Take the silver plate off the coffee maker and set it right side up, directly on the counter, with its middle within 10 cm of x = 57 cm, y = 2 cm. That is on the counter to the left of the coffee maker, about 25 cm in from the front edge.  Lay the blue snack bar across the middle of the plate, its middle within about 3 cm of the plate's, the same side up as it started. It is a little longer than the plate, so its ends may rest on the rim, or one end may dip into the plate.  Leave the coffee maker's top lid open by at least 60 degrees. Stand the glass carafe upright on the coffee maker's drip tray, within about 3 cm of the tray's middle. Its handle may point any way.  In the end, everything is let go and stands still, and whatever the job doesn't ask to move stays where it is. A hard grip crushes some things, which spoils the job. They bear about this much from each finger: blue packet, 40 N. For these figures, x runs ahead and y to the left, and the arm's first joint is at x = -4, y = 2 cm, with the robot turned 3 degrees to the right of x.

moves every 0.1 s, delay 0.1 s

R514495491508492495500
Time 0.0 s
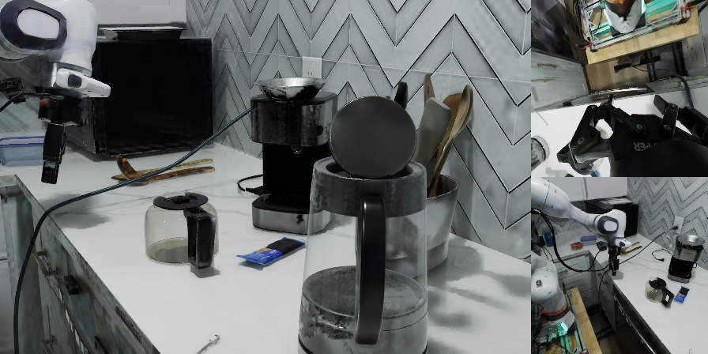C515 R401579522487594469473526592088e314473481

R527489482516483490500
R538483472523476485500
R540478465527473482500
R538476463528471480500
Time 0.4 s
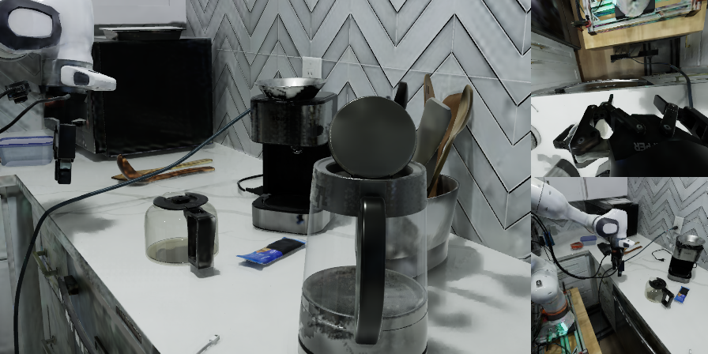C515 R410577518497598483461515591088e311474477

R536476465528470479500
R535478470529470479500
R534479476529470480500
R536479479530470481500
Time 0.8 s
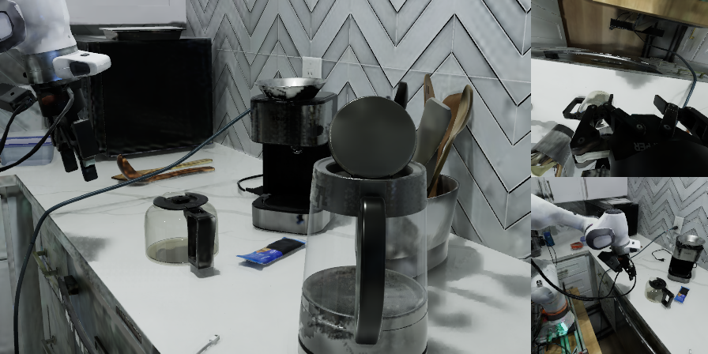C515 R425570504519597516435500576088e301479462

R538478481530470481500
R540477481530470481500
R543474480529470480500
R546472478529470480500
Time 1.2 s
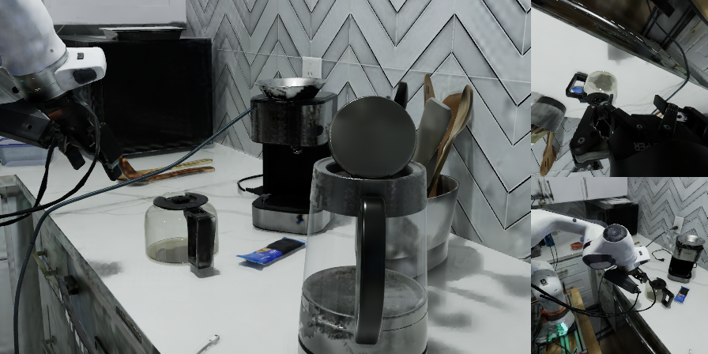C515 R435566495525583549415494553088e305485445

R547471477529470480500
R533476486522478486500
R520481494514486491500
R509485502507493495500
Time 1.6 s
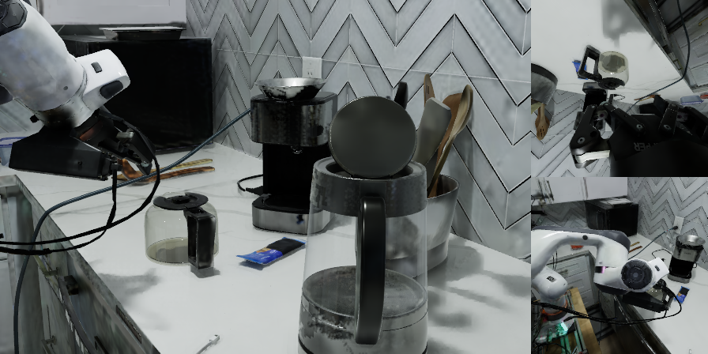C515 R446562489523566572405499532088e314492431

R503488504504496497500
R501491503502497499500
R501491502502497499500
R502493501
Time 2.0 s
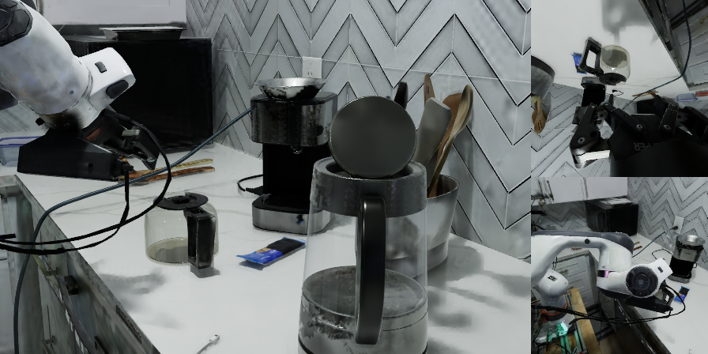C515 R446560490522564574404499529088e315494428

R502495500
R501498500
hold
hold
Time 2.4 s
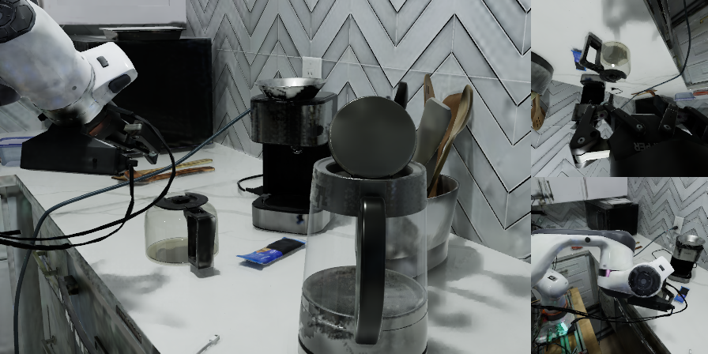C515 R447558490522563575404500528088e317495428

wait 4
R513507494497489500494
R527512489493478499494
R542518483490470499488
R552521480486466499493
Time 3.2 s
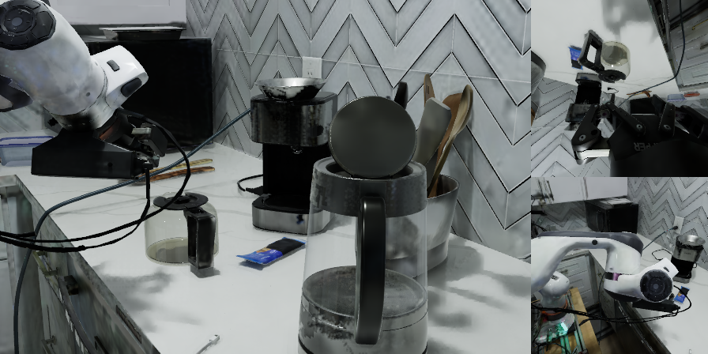C515 R450561488510563577401501512080e328496427

R557524478484464498487
R559524475483463498493
R560526472484463498487
R562529470486464498492
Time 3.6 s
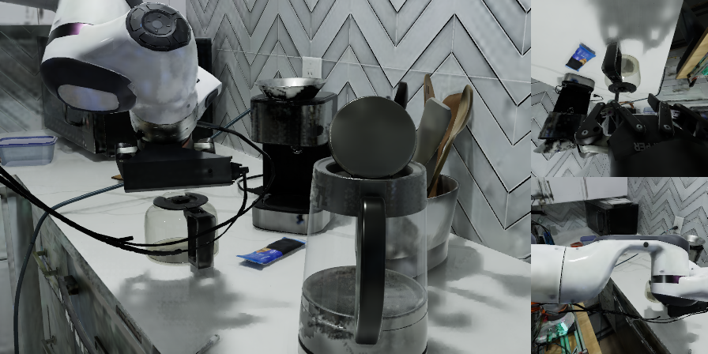C515 R465569483483574565404502473066e357502429

R547521476491476499494
R532515483497488500500
R517509486500496500500
R508503484
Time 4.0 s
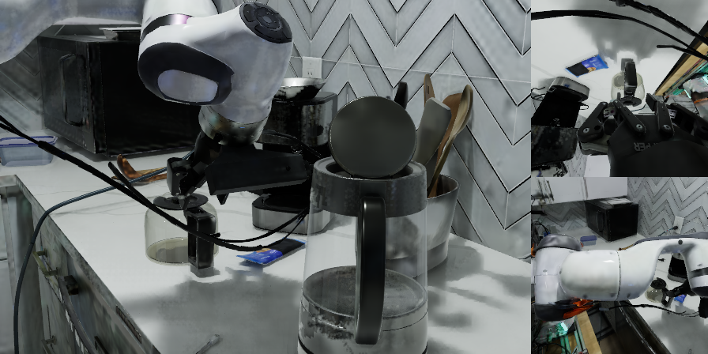C515 R475574481470578554412499453059e376510435

R505501485
R504501490
R503501495
R502501499
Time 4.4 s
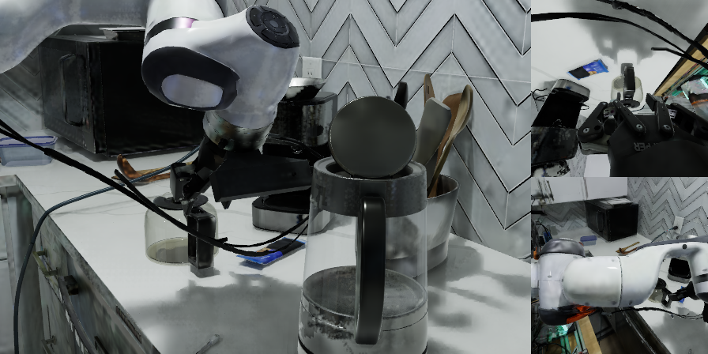C515 R476574477471579554412500453059e377512435

hold
R500500502
hold
hold
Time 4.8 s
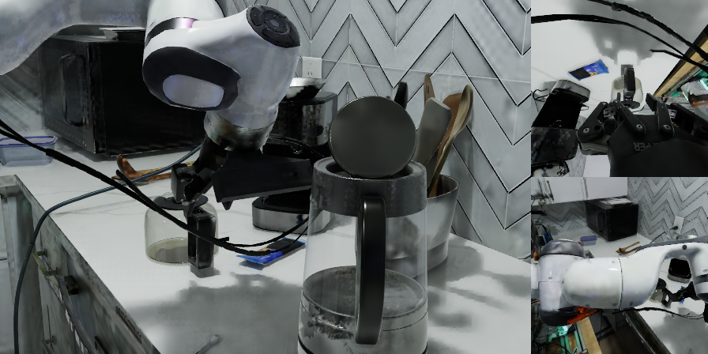C515 R477575477471579554412500453059e378513434

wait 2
R496511510499499500500
R492522520498497500500
R489530526498497500500
R490535528
R491532524
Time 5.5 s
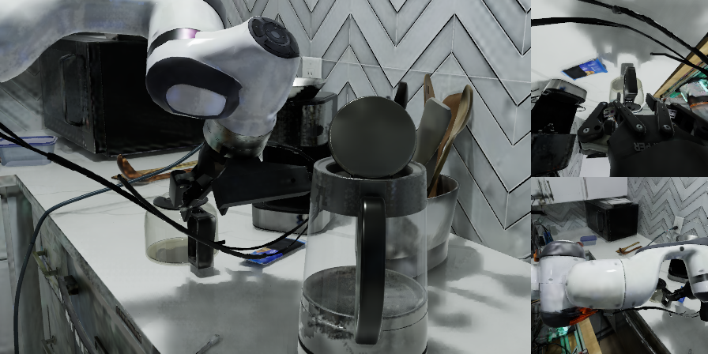C515 R474580482468579552414499449059e378513434

R492529520
R494519512
R496512506
R498506503
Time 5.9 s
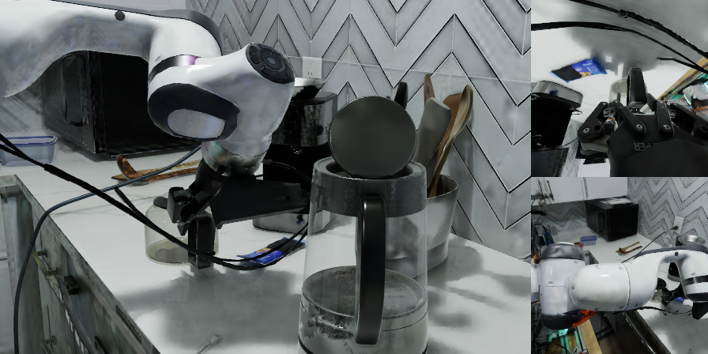C515 R472586487467579552414499448059e378514433

R499504502
R500504502499502498460
R499505502499501499460
R499504501499501499460
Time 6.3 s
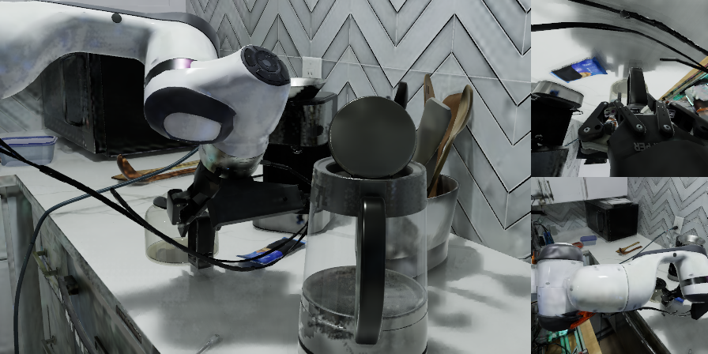C515 R472587487469579553414500450048e377514432

R499502500499500500460
R499500499499500500461
R500499499499500500470
R500499499499500500471
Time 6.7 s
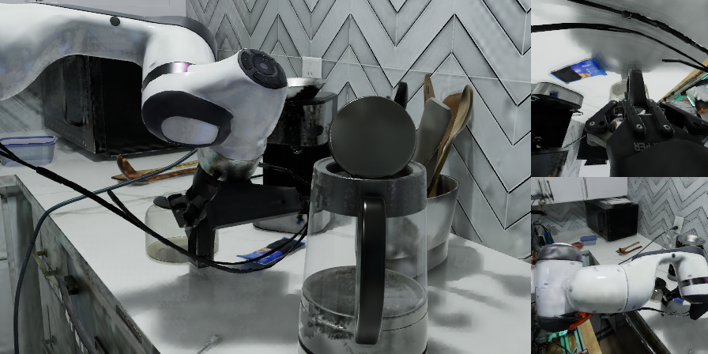C515 R472588488469579553413500450029e376514432

R500499499499500500471
R502485499499502500490
R504470500499503500490
R513461502500510500490
R521454504501516500490
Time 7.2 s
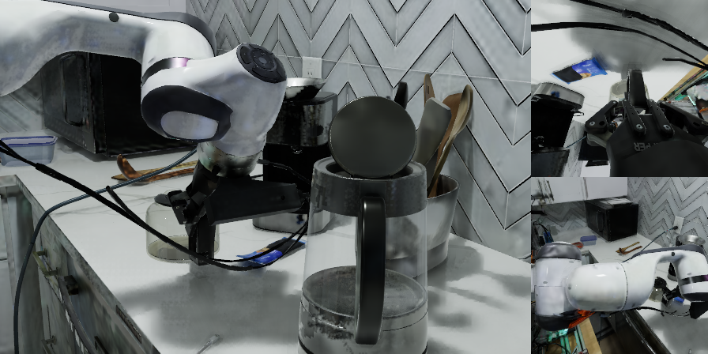C515 R473585488471581552412499453029e376512432

R532458507502525500490
R539464510503531500490
R543474514504535500490
R543482517504537500490
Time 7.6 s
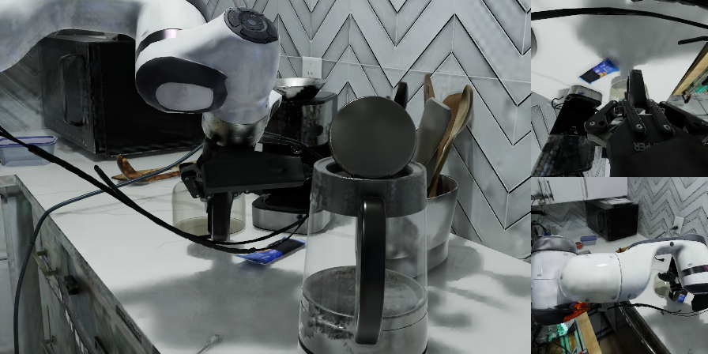C515 R482576489485582555403500475029e374509433

R541488520504538501490
R540491521504538501490
R527492515504527501490
R514493508503516501490
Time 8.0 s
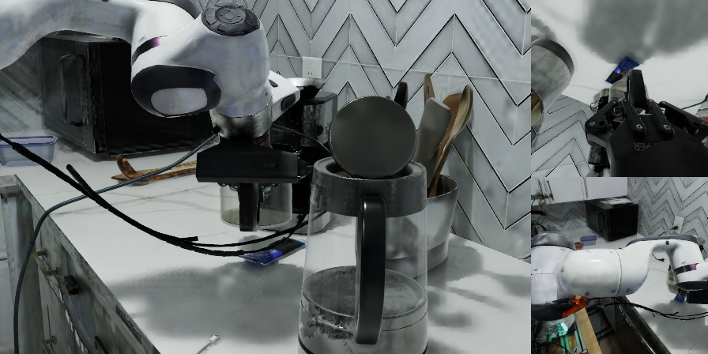C515 R495575494508581558401501512029e373507434

R506492502502507501490
R504491500502504501490
R504491500503503500490
R504491500503502500490
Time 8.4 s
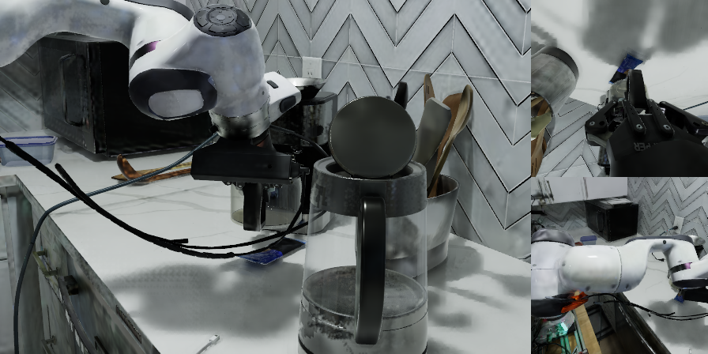C515 R497575495512581557402500520029e372505435

R503492500
R503495500
R503496500
R503498500
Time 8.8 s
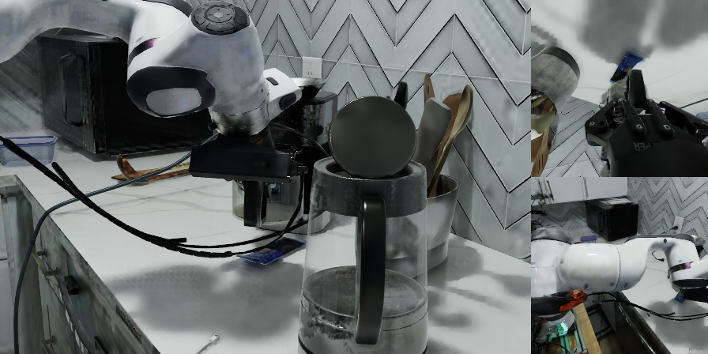C515 R497573495513580559403499523029e372505436

R503499500
R502499500
R502500501
R501500502
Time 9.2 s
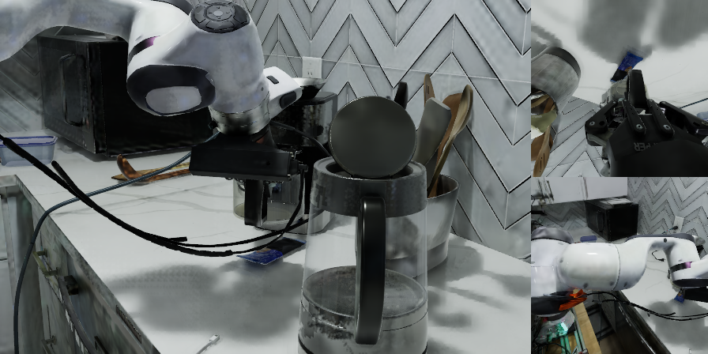C515 R497573495513580558403499523029e372504436

R501500502
hold
hold
hold
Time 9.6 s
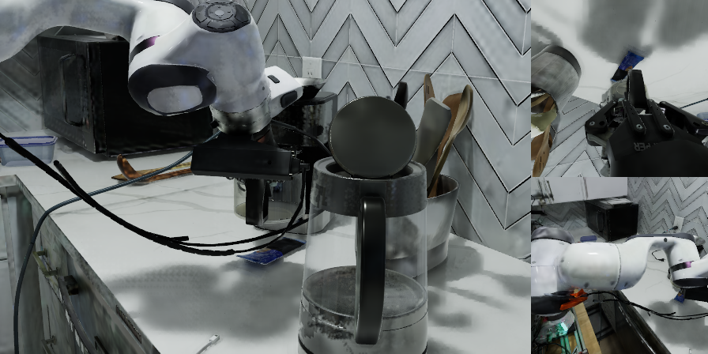C515 R498573495513580558403500522029e372505437

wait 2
R505500514
R510500528
R516500541
R520501548
R523501549
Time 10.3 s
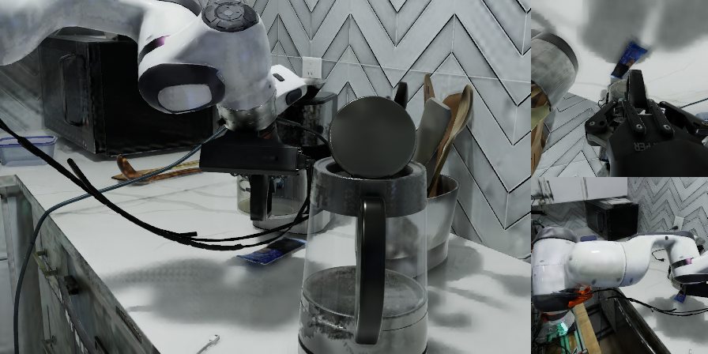C515 R500572505511580559402500519029e376506440

R524501546500503500490
R524503539500504500490
R523504533499504500490
R520506524499504500490
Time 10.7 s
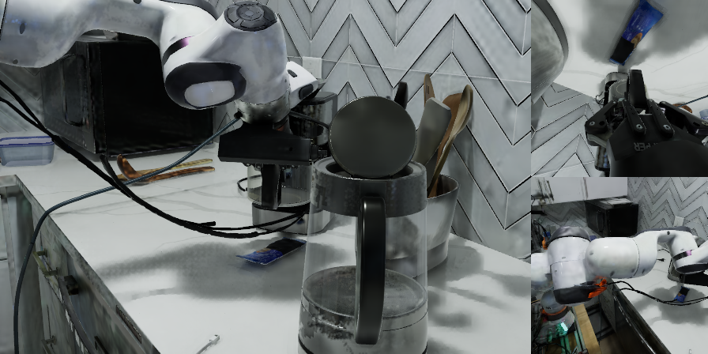C515 R504572518510579560402499518029e382507445

R518508518499504499490
R515509511499504499490
R512511506499504499490
R510508502499504499490
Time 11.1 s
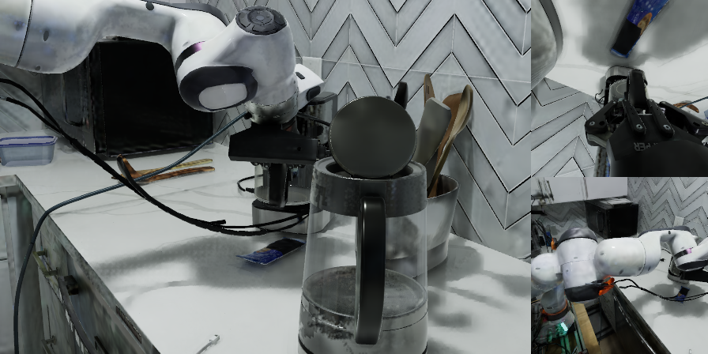C515 R507574524510580560402499518029e387510449

R509505500499504499490
R508503499499504499490
R508501499499504499490
R506501499499504499527
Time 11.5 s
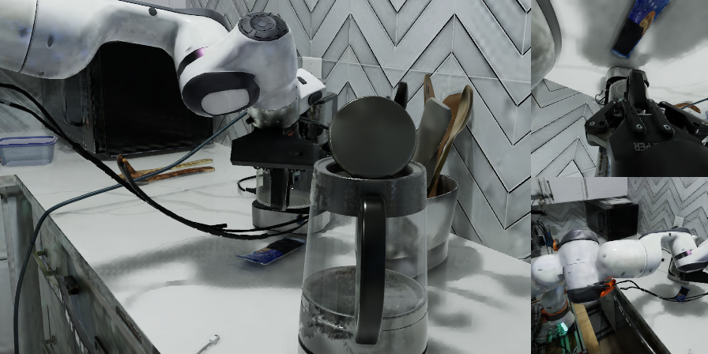C515 R508576525510579560402499519029e387511449

R505501499499504499527
R503501500499503499527
R500503500499501500520
R498506499498501501511
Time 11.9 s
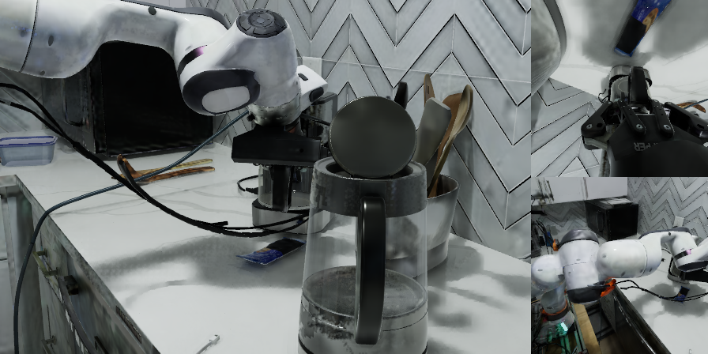C515 R510574525513579560402500522048e387511449

R497508498
R497508498
R497507499
R496506500
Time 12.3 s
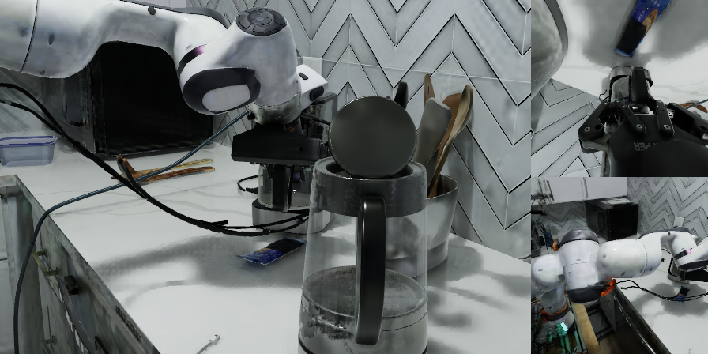C515 R510575524514580559403500523055e388511449

R496505500
R497503500
R498501500
hold
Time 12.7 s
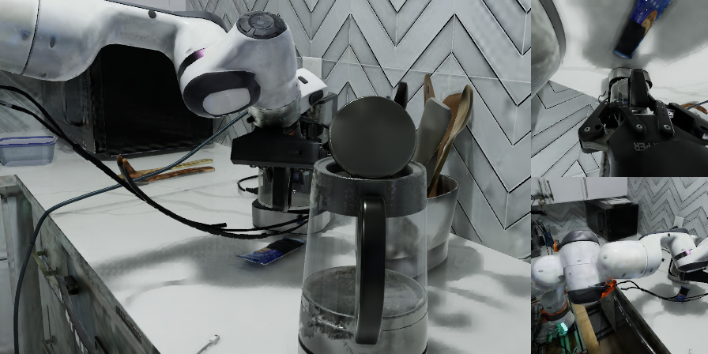C515 R509576525513580558403499522055e387511449

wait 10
R495486486
R492472473
R490460466501505503500
R488453464502509507500
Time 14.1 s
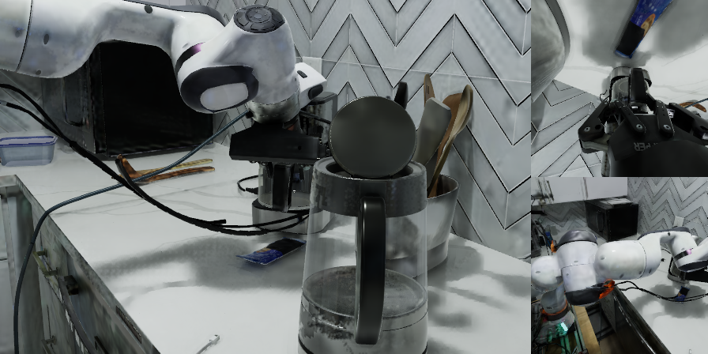C515 R509572521514579559403500524055e386510447

R489449474505517513495
R491447486507523518495
R494444496509529522493
R497442502510532524500
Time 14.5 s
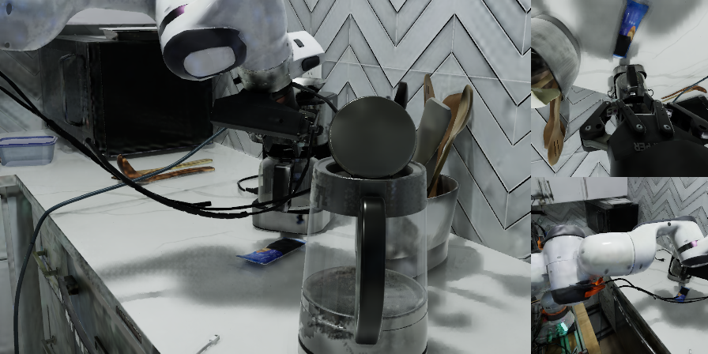C515 R508555512517578560412485545050e379504445

R499440504511534525493
R501440503511535525495
R502442504512536525489
R503444504512536525492
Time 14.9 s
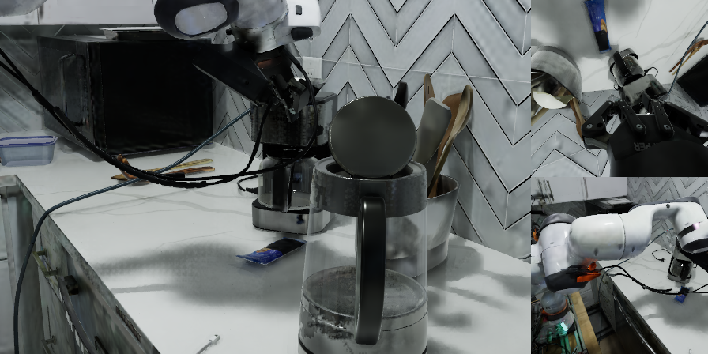C515 R508539514522575562440460570041e376498450

R504446505511536525487
R506447506511536526492
R504461506508525519494
R502474505505514511500
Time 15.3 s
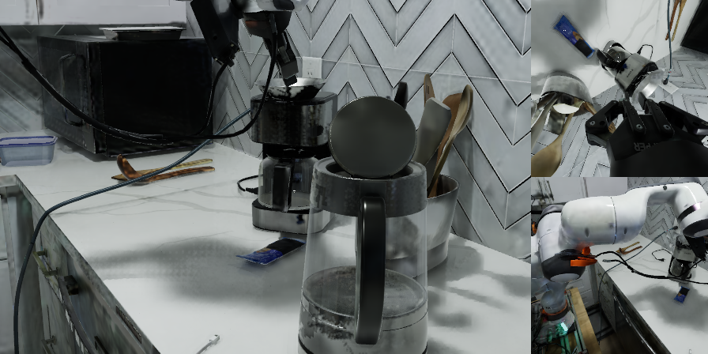C515 R510526514527574561475444579027e375494454

R501486503503505506500
R500493501503502504500
R500494501503500503500
R500494502503499502500
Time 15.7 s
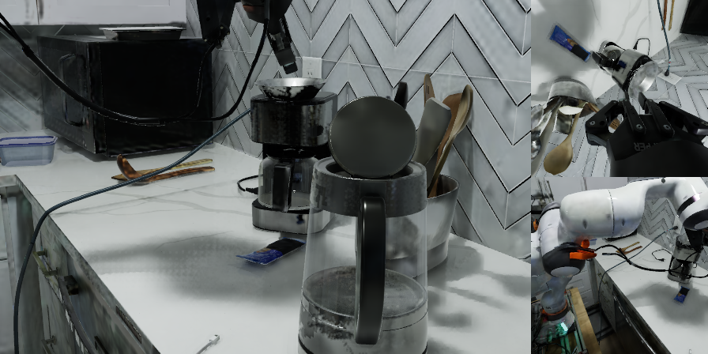C515 R510523515528575560486441580028e374493457

R500494502
R500495502
R500497502
hold
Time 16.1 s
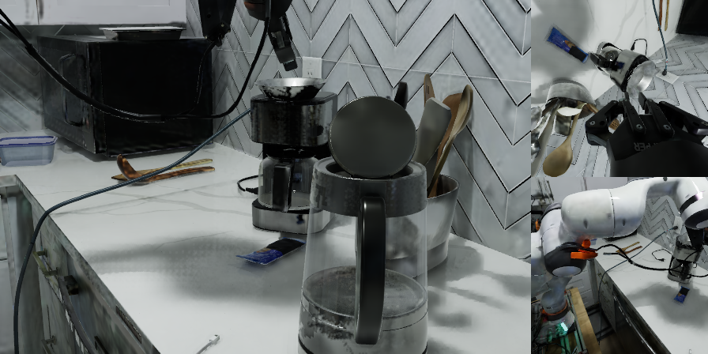C515 R510521516527574562487440579028e375493457

hold
hold
hold
R504514505
R507526510
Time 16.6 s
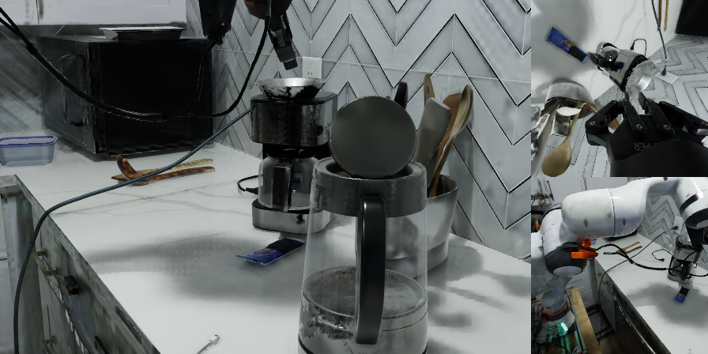C515 R510521516527574562487440579028e376494457

R510535516
R514539519
R515535519500500498494
R515531517499500497494
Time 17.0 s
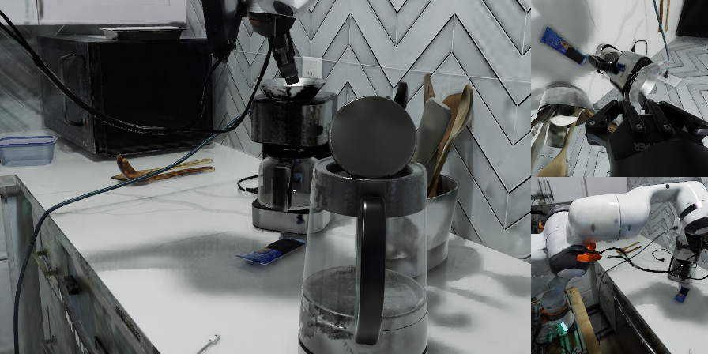C515 R512531521524574563487438578026e378496458

R512520511499501497500
R509512505499501497500
R507506500498501497500
R506504498498502497500
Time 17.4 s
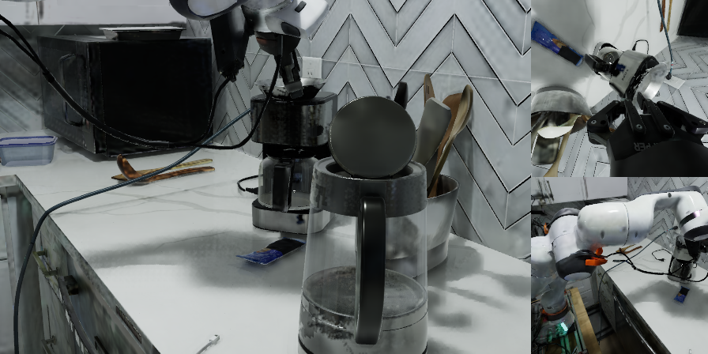C515 R513535524523574563486438577021e380498458

R506503499498502497478
R506503499498502497478
R504504500499501498481
R502503501499501499490
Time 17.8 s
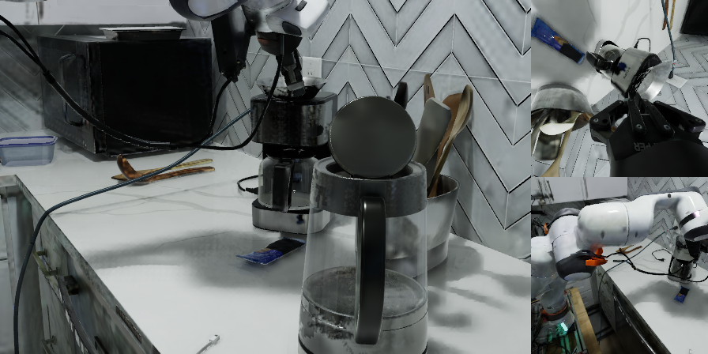C515 R514535523525574562486439578008e381498458

R500504501500500500495
R499505500500500500495
R498497500500500501495
R498489499
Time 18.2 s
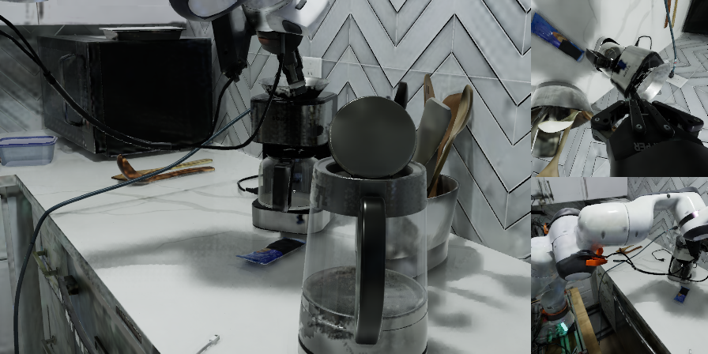C515 R515535523527574562484440578005e381498458

R498482499
R498474499
R498475499
R498479499
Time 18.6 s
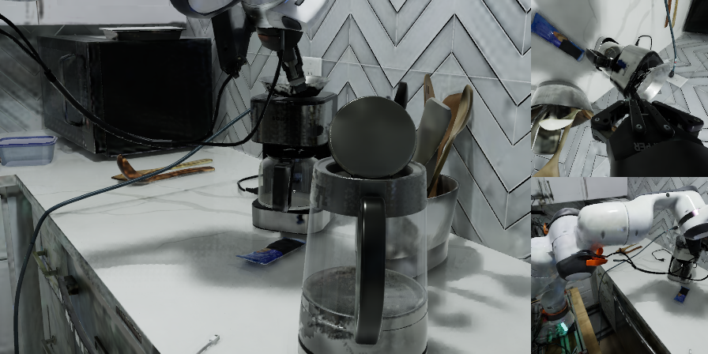C515 R515532523527574561485441579005e380498458

R498484500
R498487500
R497488501
R498488501
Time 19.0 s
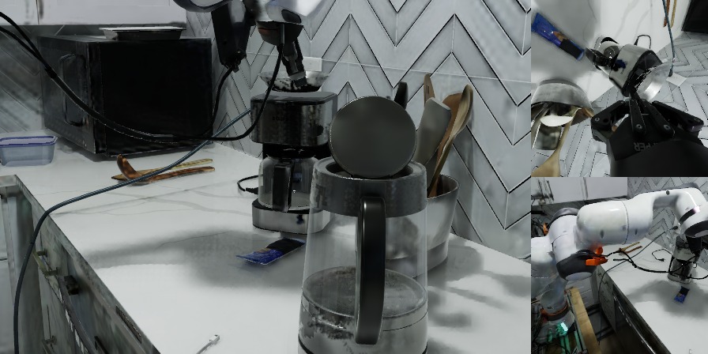C515 R515531523527574561485441579005e381498458

R498489501
R499493501
R500497500
hold
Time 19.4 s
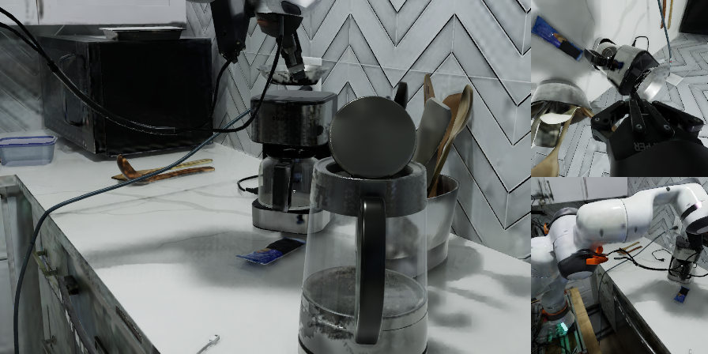C515 R514528523526574561485440579005e381498459

hold
hold
hold
hold
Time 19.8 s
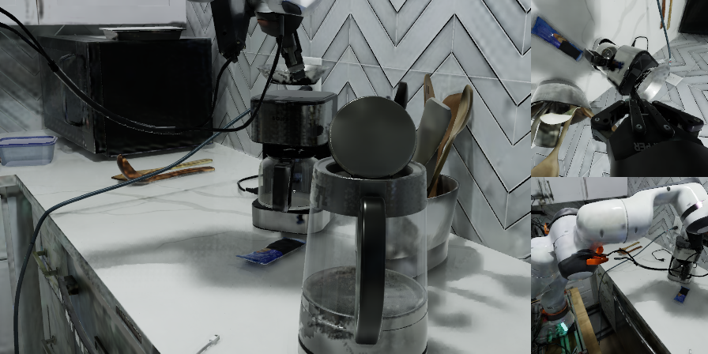C515 R514528523526574562485440579005e381498459

hold
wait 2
R475498512
R449497523
R426498532
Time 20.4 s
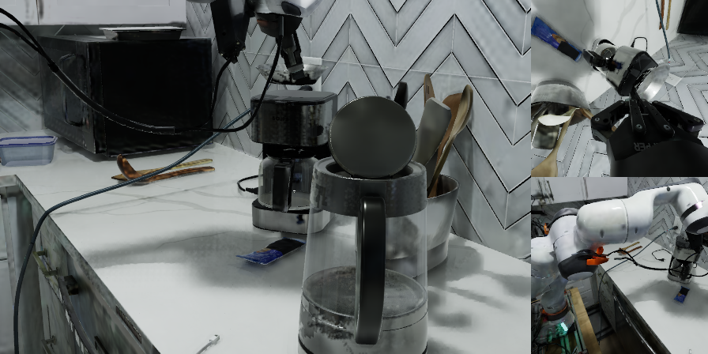C515 R511526527525572565484437576005e377495458

R412505532497502499495
R412525527493503500495
R418546522491504500495
R435572515491504501495
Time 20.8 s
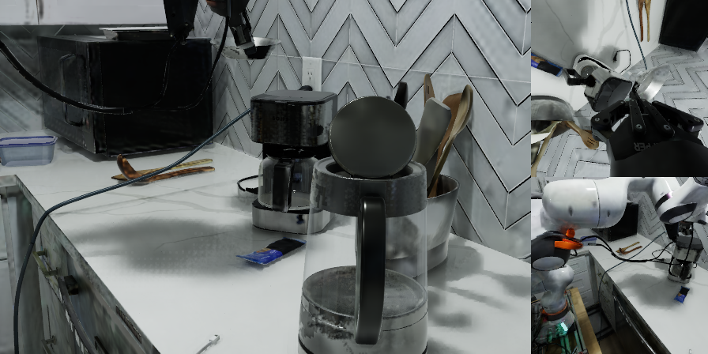C515 R487520539525570567482436574005e360485455

R448587511494504501495
R460598507496503500495
R465602506
R467603506
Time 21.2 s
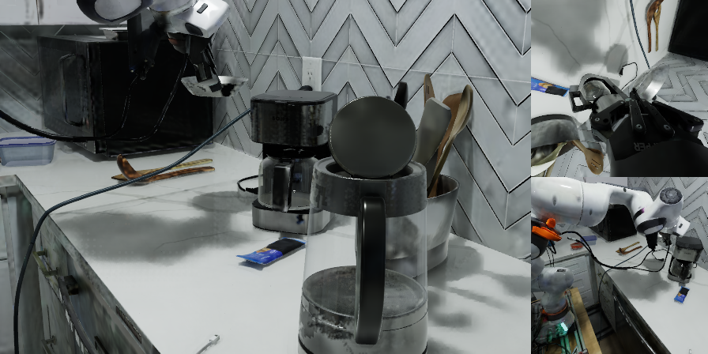C515 R475542543526574562486440579005e351481456

R468602506
R469599507
R470596508
R473588507
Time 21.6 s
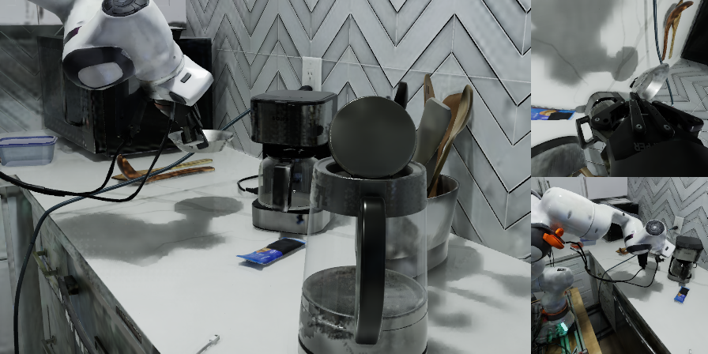C515 R469567545526575561486441579005e354482456

R476580506
R482565503
R487554501
R491541499
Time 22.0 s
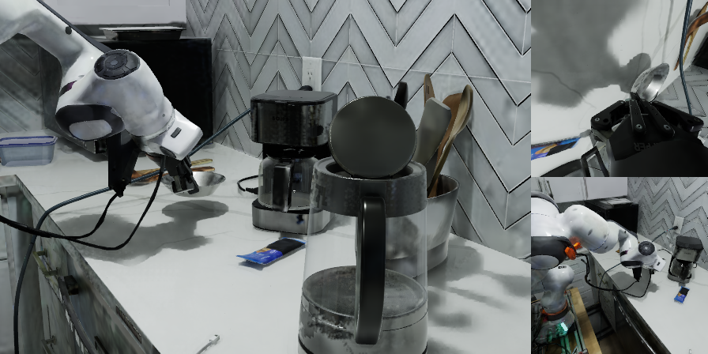C515 R464590548525575561486441579005e364487455

R493534498
R493523498
R493515497
R493510497
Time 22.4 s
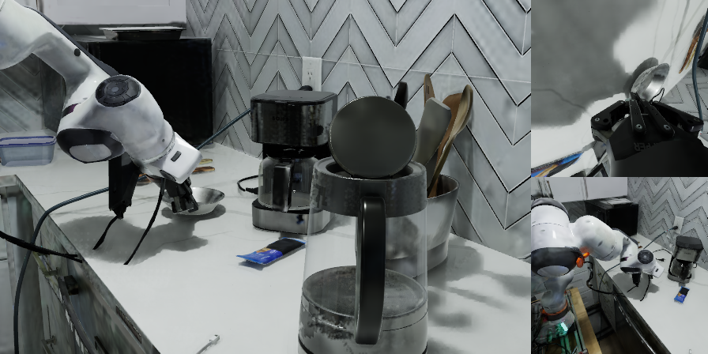C515 R463597548525575562487439578005e368490453

R494508496
R494507496500500498514
R493507496500500498513
R493507496500500498513
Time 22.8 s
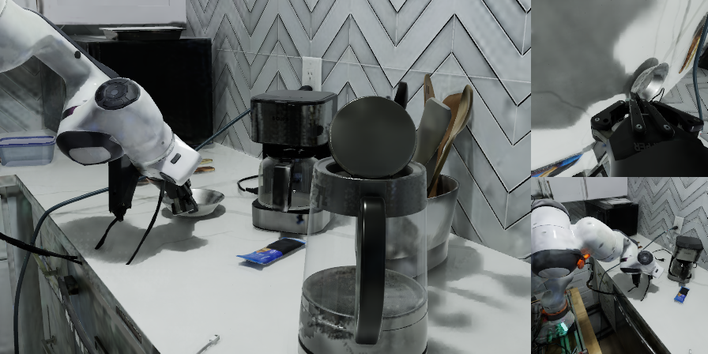C515 R463597548526574562486439578013e369491453

R494505496
R496503496
R499500497
R500498498
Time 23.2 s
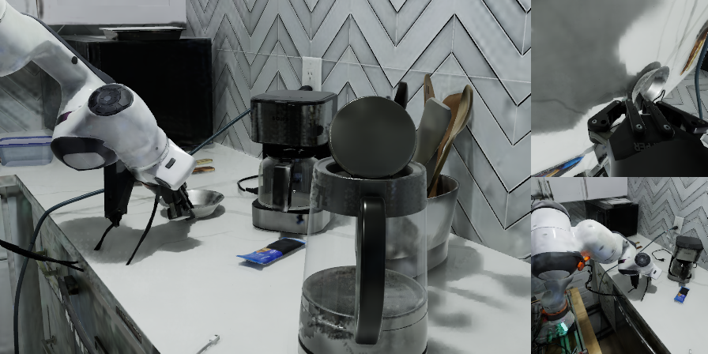C515 R462599547527574562485440578018e369491452

R500498500
R500498501
R499498502
R499499501
hold
